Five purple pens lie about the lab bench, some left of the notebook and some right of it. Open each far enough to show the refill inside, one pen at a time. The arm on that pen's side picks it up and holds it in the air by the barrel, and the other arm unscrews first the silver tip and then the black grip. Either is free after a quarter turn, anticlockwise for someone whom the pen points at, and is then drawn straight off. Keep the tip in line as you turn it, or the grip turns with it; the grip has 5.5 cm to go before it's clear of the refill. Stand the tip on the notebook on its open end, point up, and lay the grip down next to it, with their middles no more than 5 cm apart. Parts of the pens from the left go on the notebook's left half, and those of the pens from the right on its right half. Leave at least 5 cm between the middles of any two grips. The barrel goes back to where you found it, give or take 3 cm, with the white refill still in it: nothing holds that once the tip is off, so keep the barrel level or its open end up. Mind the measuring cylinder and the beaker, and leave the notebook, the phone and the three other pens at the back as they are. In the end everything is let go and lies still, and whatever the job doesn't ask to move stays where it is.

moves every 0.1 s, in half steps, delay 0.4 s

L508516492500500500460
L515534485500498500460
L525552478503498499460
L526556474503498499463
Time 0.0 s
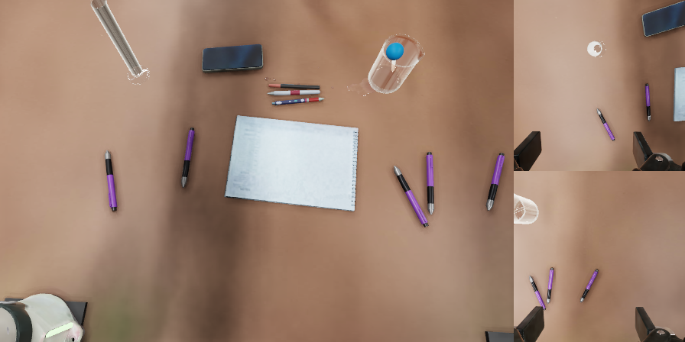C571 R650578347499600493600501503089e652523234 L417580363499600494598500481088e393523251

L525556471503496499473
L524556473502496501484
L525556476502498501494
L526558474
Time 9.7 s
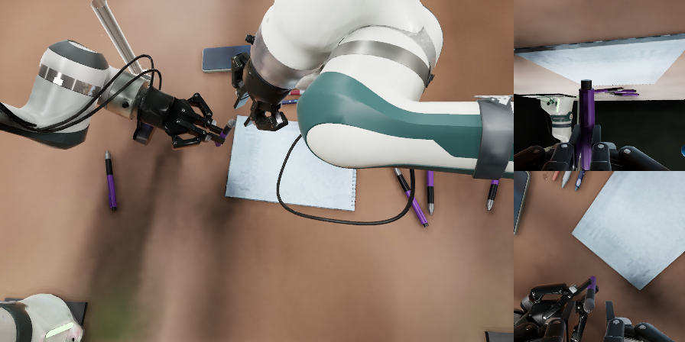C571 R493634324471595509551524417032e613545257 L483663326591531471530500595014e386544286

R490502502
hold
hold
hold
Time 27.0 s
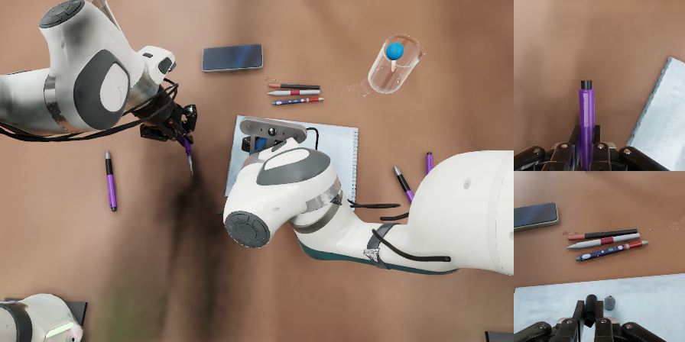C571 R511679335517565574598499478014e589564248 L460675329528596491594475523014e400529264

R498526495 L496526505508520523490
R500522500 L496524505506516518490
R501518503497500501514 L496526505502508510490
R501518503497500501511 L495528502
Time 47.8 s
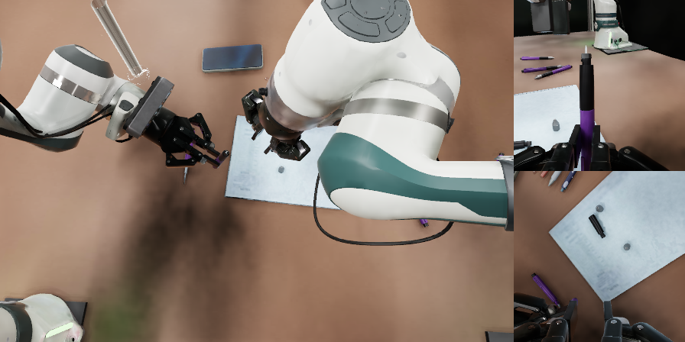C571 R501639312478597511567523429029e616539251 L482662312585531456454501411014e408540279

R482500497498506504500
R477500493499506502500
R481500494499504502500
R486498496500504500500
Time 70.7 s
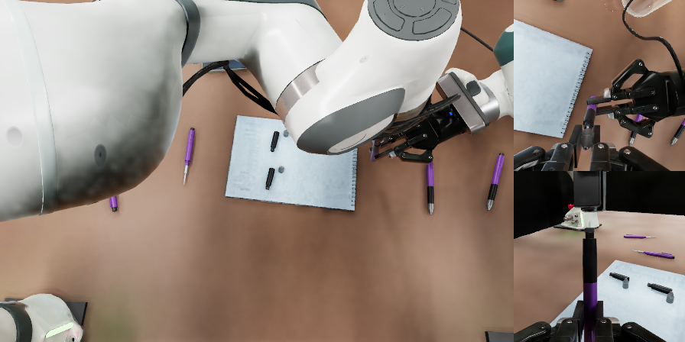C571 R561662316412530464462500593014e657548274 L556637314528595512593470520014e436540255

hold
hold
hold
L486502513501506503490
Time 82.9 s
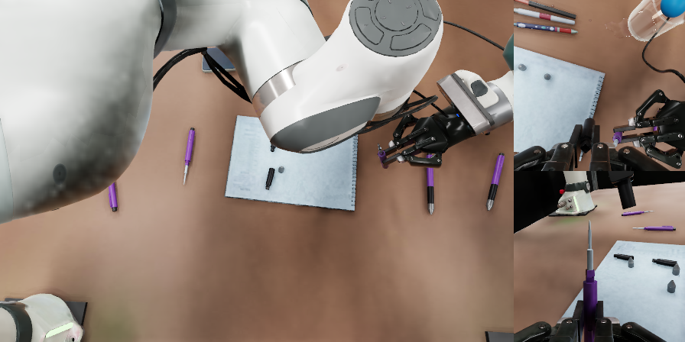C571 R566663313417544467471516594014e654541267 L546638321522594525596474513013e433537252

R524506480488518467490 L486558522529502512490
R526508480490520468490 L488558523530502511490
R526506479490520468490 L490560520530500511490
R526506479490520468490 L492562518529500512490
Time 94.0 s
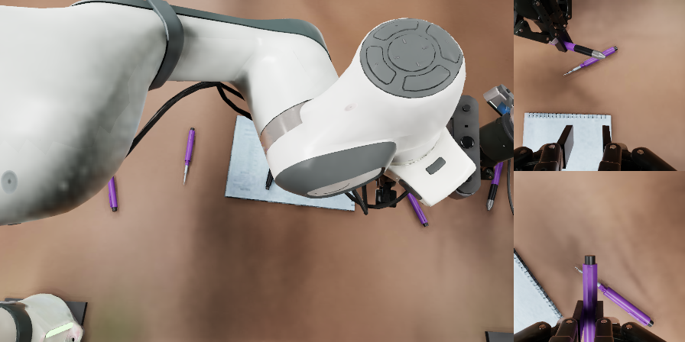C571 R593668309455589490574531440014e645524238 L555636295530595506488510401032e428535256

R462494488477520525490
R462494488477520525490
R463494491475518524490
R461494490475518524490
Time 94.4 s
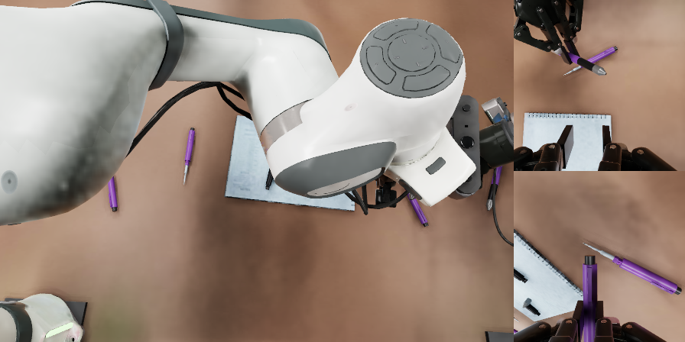C571 R585666305438577486557532425014e646525240 L555636295530595506488510401032e428535256

R461492490473516523490
R463494489473516523490
R462492488473514523490
R465494490474512521490
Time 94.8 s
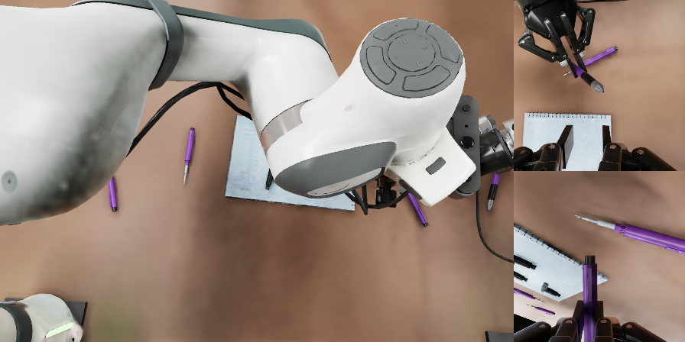C571 R577665302424562483540526412014e647527246 L555636295530595506488510401032e428535256

R471496492478508517490
R477496497483506515490
R487496499490504509490
R489496500494502504490
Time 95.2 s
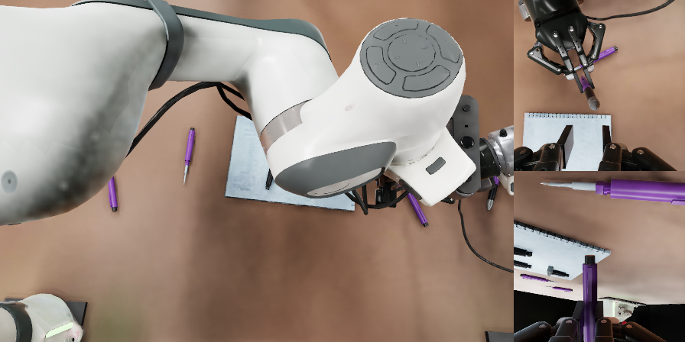C571 R569663299413545481527513405014e649531253 L555636295530595506488510401032e428535256

R487496499495502502490
R482496497494502504490
R484498496493502506490
R486498496493502506490
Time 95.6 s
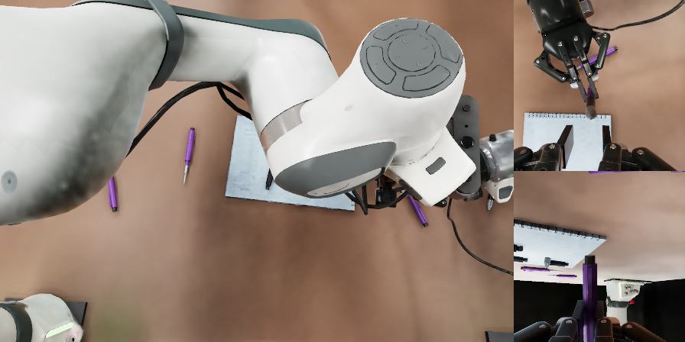C571 R566663298409535480523504403014e650534259 L555636295530595506488510401032e428535256

R489498500496502505490
R493498501
hold
hold
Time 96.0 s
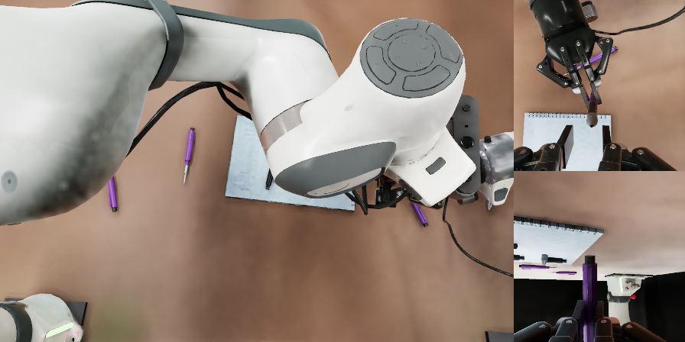C571 R563662297408532480522501402014e650535260 L555636295530595506488510401032e428535256

hold
L504516500502500501495
L508530497502500501495
L513538499502500501495
L514534504
L510520506
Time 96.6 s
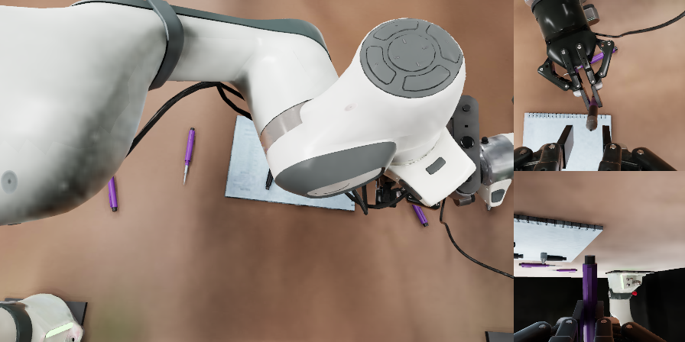C571 R562662297407531480521500402014e650535261 L555636295530595506488510401031e428536256

L507514503
L506506502500498500474
L503504503500498500474
L504502502501500498477
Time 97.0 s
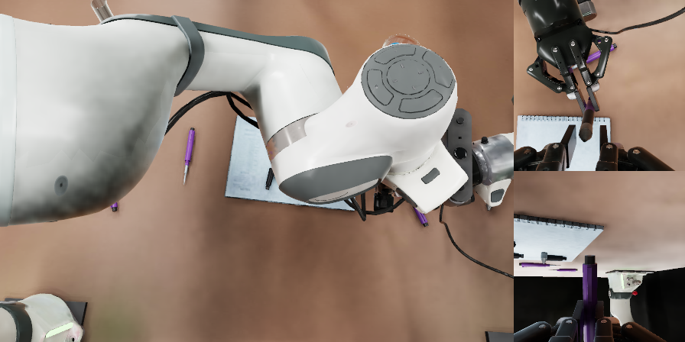C571 R562662297407531480521500402014e650535261 L557643295530595506488510401026e431538257

L503502499500500500486
L503502499500500500486
L502504501500500500486
L502504501488458497490
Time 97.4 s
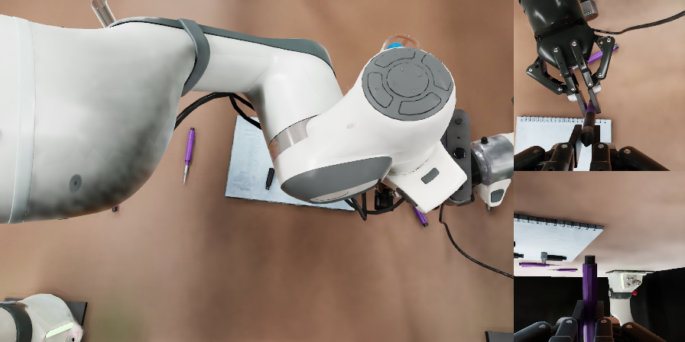C571 R562662297407531480521500402014e650535261 L557644295530595506488510401014e432539258

L502502501474416494490
L502502496470404494490
L501500498470404494490
L501502498470406494490
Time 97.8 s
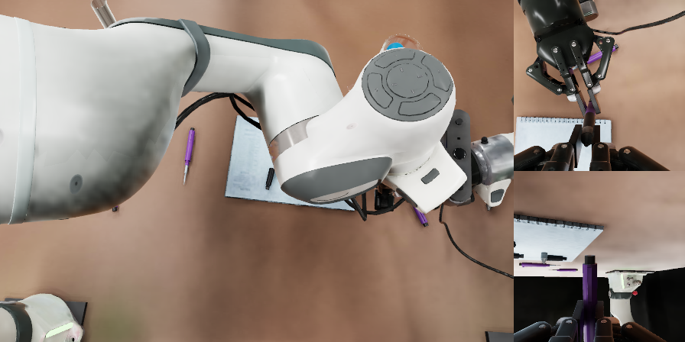C571 R562662297407531480521500402014e650535261 L558644295530595506495508400014e432539257

L501502498470404494490
L501502498470404494490
L501502498472404495490
L501502498470406494490
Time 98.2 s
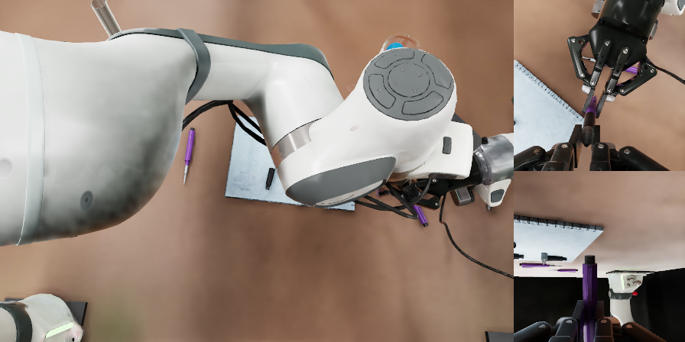C571 R562662297407531480521500402014e650535261 L558644296530595506560486422014e434539254

L499504497470404494490
L496494498482446497490
L493484495498488499490
L489466495
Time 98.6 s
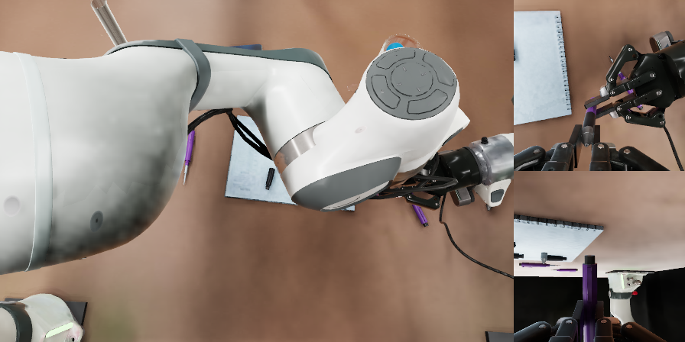C571 R562662297407531480521500402014e650535261 L558644296530595507595471486014e435538251

R504508500 L484456496
R504506500 L486470496
R503504499 L494492500
L499506502
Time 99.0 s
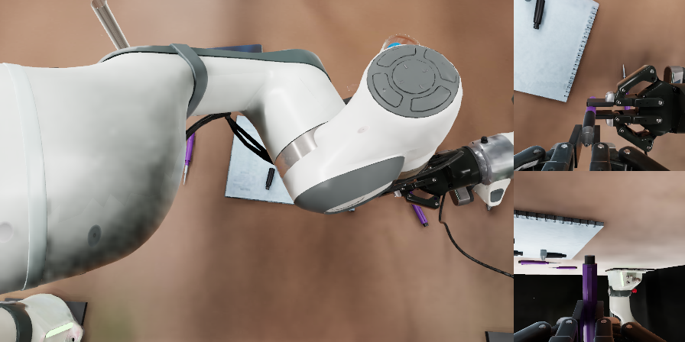C571 R561661297407530480521500402014e650535261 L557642295530595507593469520014e435537249

hold
L501496503
hold
hold
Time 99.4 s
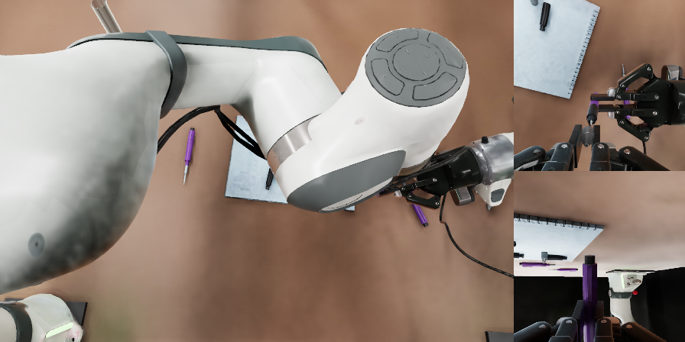C571 R562662297407530480521500402014e650535261 L555637294530595507593469520014e432535248

hold
hold
L495500517501506503490
L491502537502512505490
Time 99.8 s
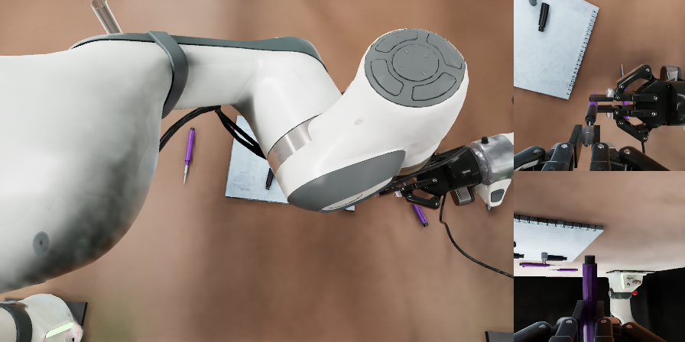C571 R562662297407531480521500402014e650535261 L556637295530595507593469520014e432535248

L489504558503518508490
L491508563504524510490
L491508562504526510490
L491506563502526510490
L491512562502528510490
L491518562502528510490
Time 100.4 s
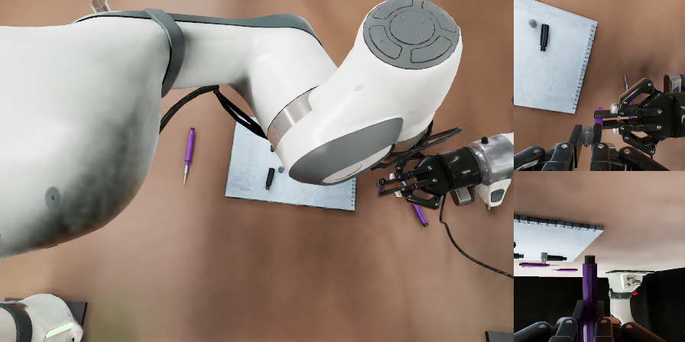C571 R562662297407531480521500402014e650536261 L553638303526596506596473510014e433537251

L495532554502526510490
L492542549502526510490
L495552537502526510490
L497558529502528510490
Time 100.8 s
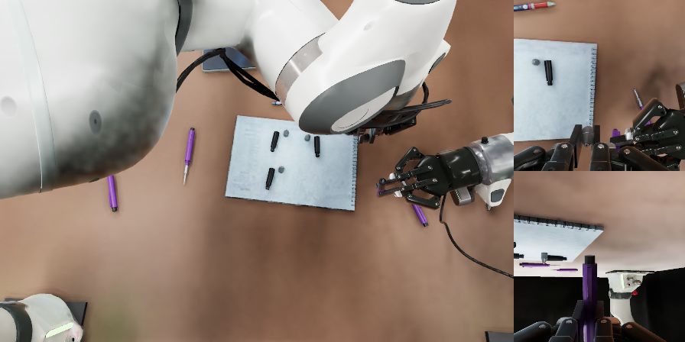C571 R562662297407531480521500402014e650536261 L550640317520598504598480490014e436542258

L501562518501528509490
L502564512501526509490
L501564507501526509490
L502564505501528509490
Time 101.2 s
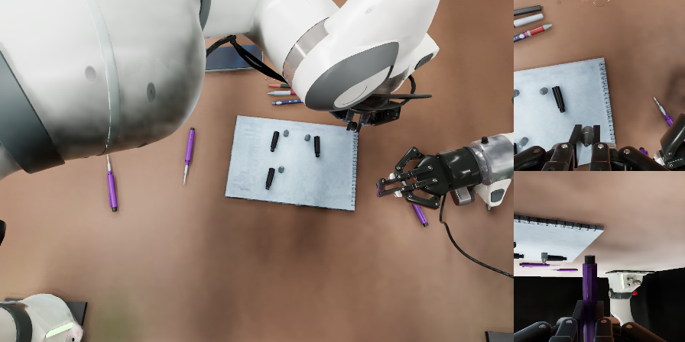C571 R562662297407531480521500402014e650536261 L548649326514599503595488471014e440549264

L502564505499528508490
L501566507499526508490
L501560507500524506490
L502550505500520506490
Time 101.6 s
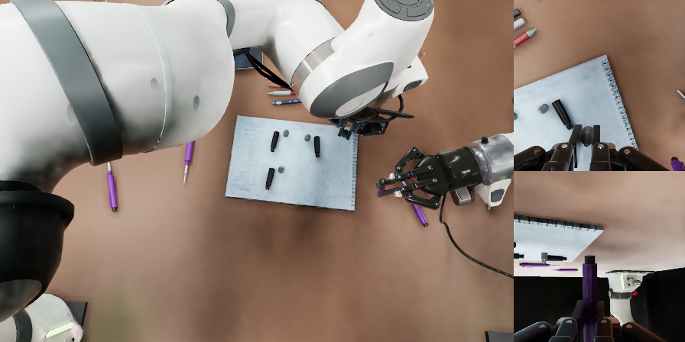C571 R562662297407531480521500402014e650536261 L548663328507600502588495452014e445558268

L501538503498514504490
L501520503499508502490
L501516503
L503518503
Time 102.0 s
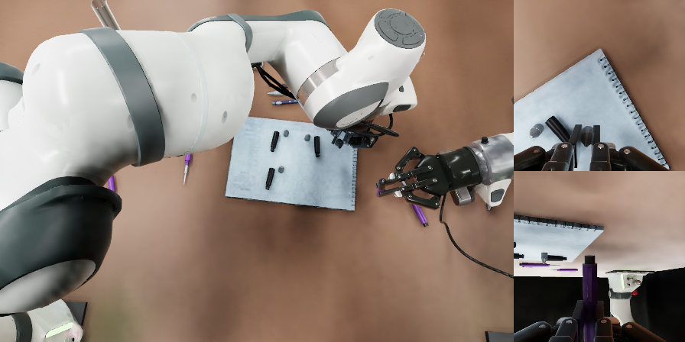C571 R562662297407531480521500402014e650536261 L547676329501600500577499437014e449567271

L504524502
L504522502
L501514503
L501514503500502500490
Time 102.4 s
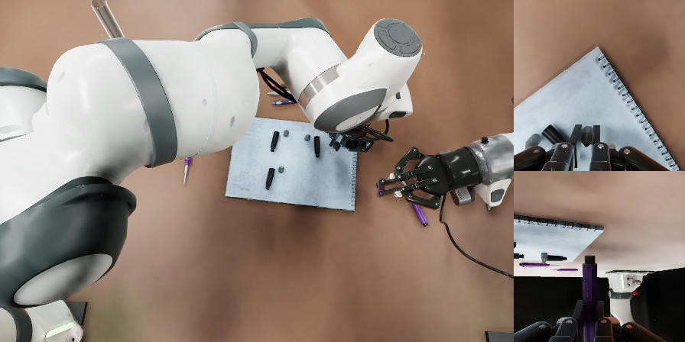C571 R562662297407531480521500402014e650536261 L547681329500600500574500433014e450571273

L501518503
L504516502
L504508502
L502508501
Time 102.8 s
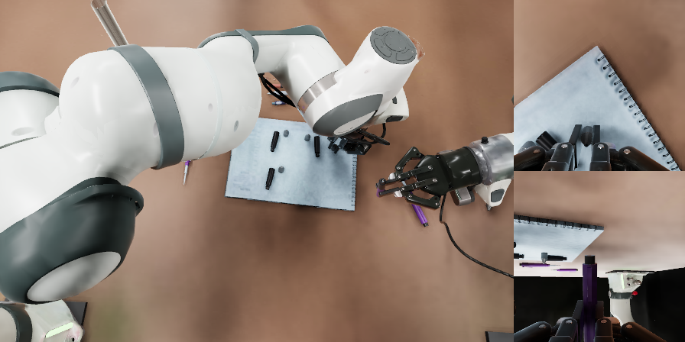C571 R562662297407531480521500402014e650536261 L547684330500600500574500433014e451573273

L502510501500502500515
L502510501500502500515
L502510501500502500515
L502508501500500500514
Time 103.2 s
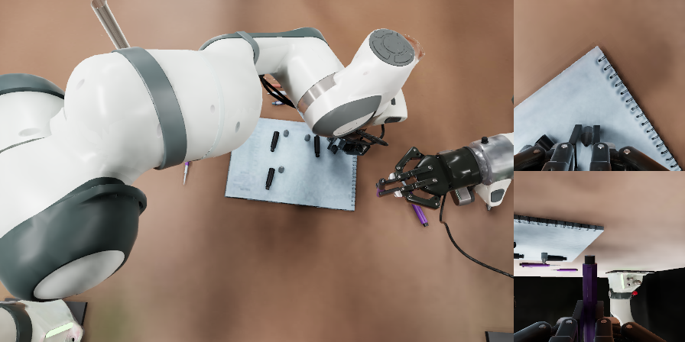C571 R562662297407531480521500402014e650536261 L547685330500600500574500433014e451574273

hold
hold
hold
hold
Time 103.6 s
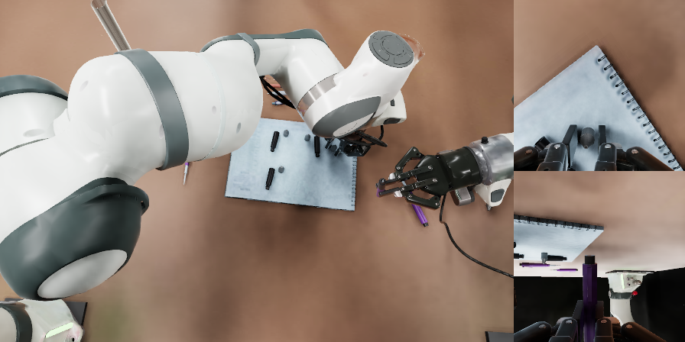C571 R562662297407531480521500402014e650536261 L547687330499600500573500432026e451575273

L500478500
L500458500
L500428496501508498500
L499414491500514496500
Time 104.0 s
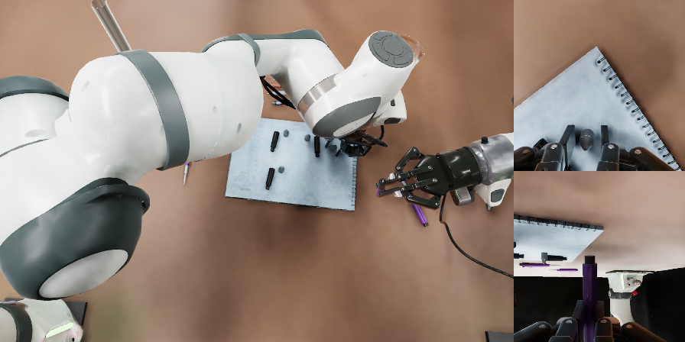C571 R562662297407531480521500402014e650536261 L547687330500600500574500432029e451574273

L497410488501524492500
L497412488502534490500
L501416483505538489500
L501416481505536487500
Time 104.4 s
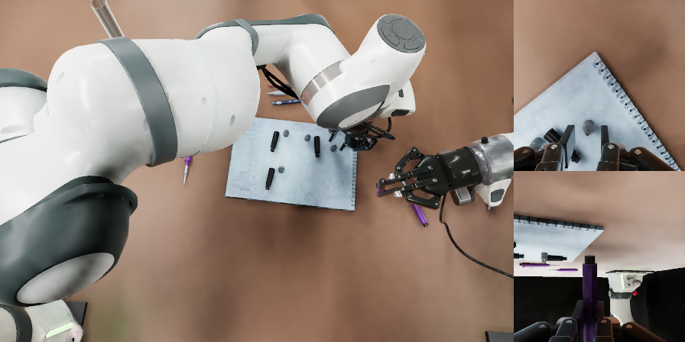C571 R562662297407531480521500402014e650536261 L548676330501600500571500430029e449569272

L503418471505536487500
L503422462505536489500
L509442447506536490500
L511458442509536489500
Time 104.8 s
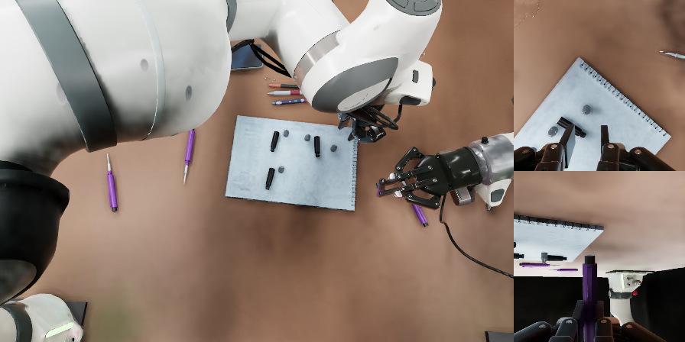C571 R562662297407531480521500402014e650536261 L549657328508600502552498414029e443556270

L510478435509536489500
L509484437509536489500
L510492439509532489500
L508496449510526491500
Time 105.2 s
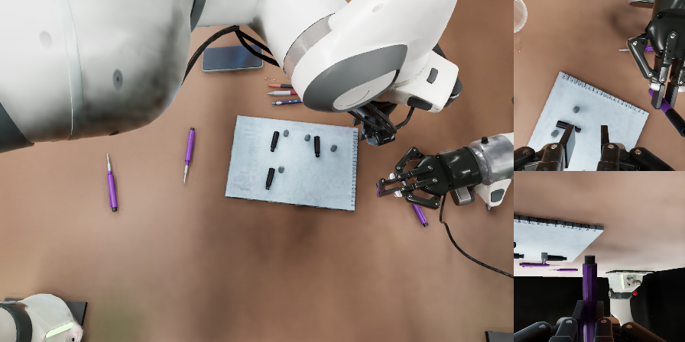C571 R562662297407531480521500402014e650536261 L551642319517599504526499404029e436546266

L504500458509522495500
L503498477503512497500
L501498483502506496500
L501498483502504496500
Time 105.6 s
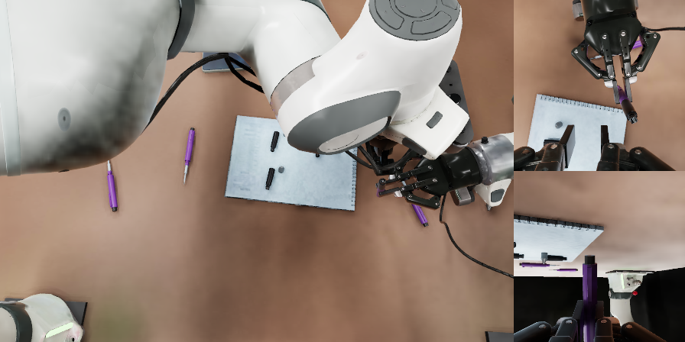C571 R562662297407531480521500402014e650536261 L554639306525597505502505400029e431540261

L502498475501506498500
L502498479503504499500
L502498486503504499500
L502500486
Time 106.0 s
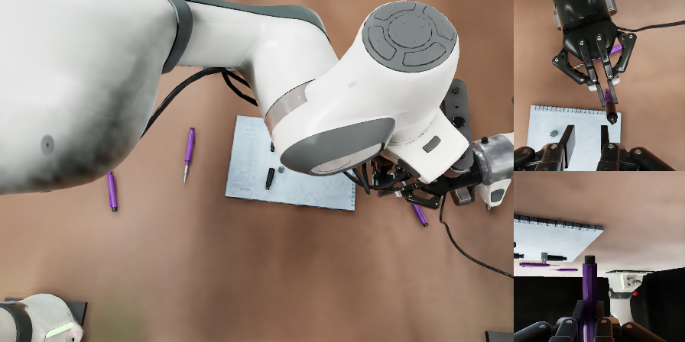C571 R562662297407531480521500402014e650536261 L555639301528596506493508401029e430538259

L502500486501504498500
L502498486
L499500491
L497498497
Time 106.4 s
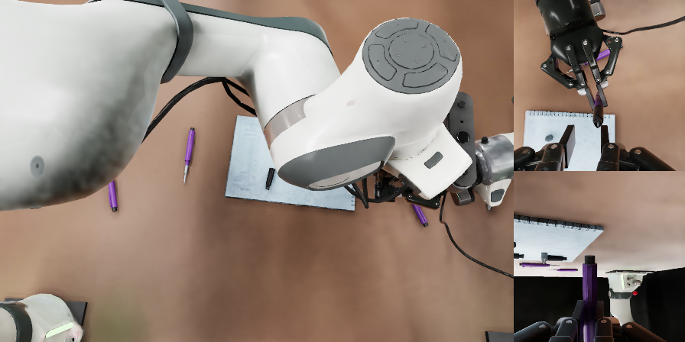C571 R562662297407531480521500402014e650536261 L556638297529595506490510401029e429537258

hold
hold
hold
hold
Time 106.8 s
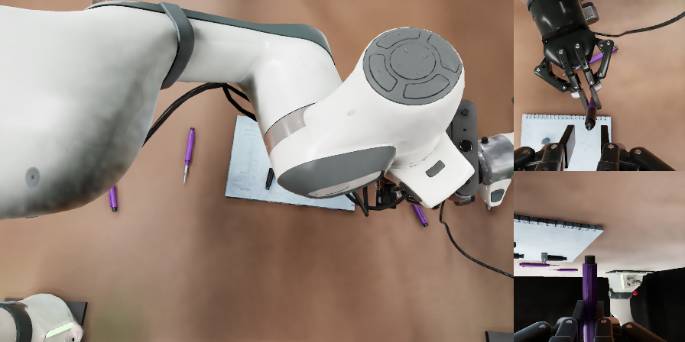C571 R562662297407531480521500402014e650536261 L556638295530595506488510401029e429537257

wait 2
L504514500
L510528502
L514538504
L516536504
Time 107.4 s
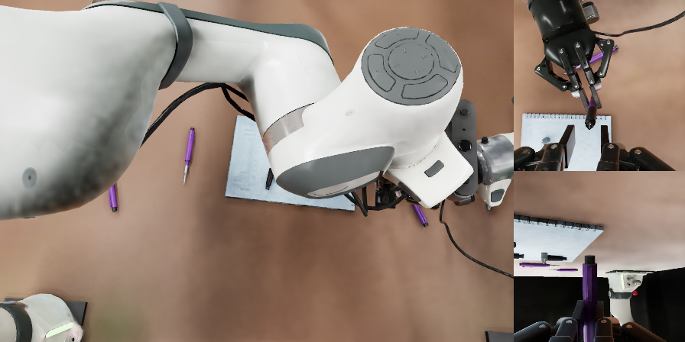C571 R562662297407531480521500402014e650536261 L556638295530595506488510401029e429537257

L512526503
L510522502
L507518503
L507512503
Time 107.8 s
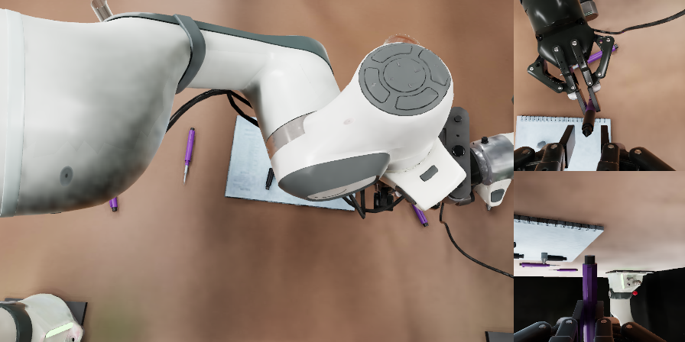C571 R562662297407531480521500402014e650536261 L557644296530595506489510401029e431539259

L506506502502500501472
L504502502502500501472
L502502501502500501474
L501502503502500501485
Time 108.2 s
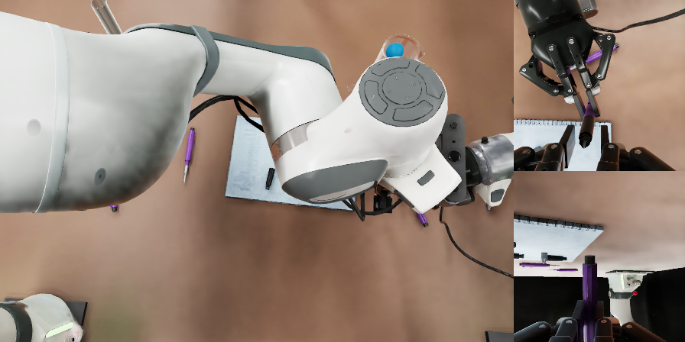C571 R562662297407531480521500402014e650536261 L559648296530595506489510401029e433541260

L502502501499500502487
L502502501499500502487
L502502501486460496487
L500502500474418494490
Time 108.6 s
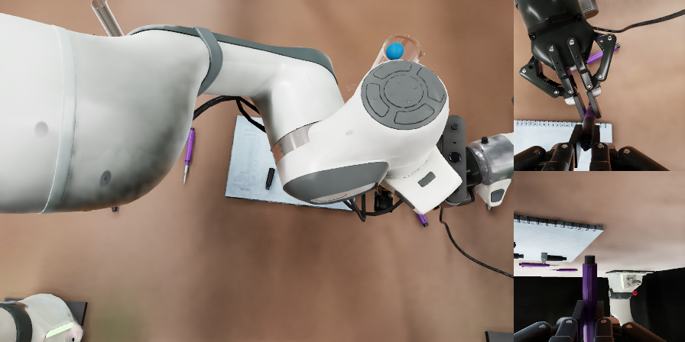C571 R562662297407531480521500402014e650536261 L559648296530595507488510401013e434541260

L500500500472404495490
R497496497 L499500497472404495490
L500500500470404494490
L500502500470404494490
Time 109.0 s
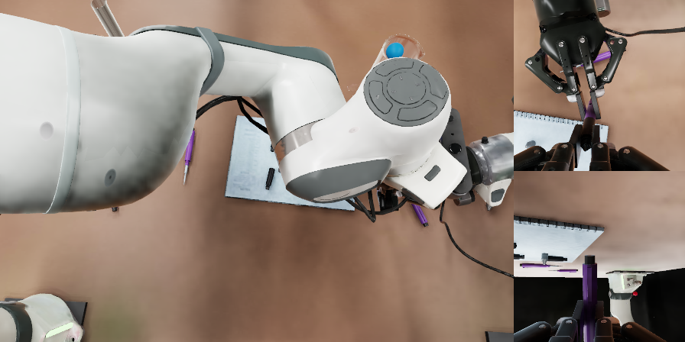C571 R562662297407531480521500402014e651536261 L559649296530595506510503401013e435542259

L500502500470404494490
L500502500472404495490
L500502500472404495490
L500502500470404494490
